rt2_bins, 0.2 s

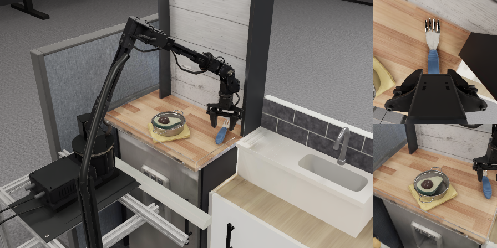R 357 -109 43, -2 0 -100, 40 -92 0, 41. Camera -454 -722 657, 63 58 -52, 68 -73 0

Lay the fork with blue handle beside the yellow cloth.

0 127 128 121 128 128 128 52
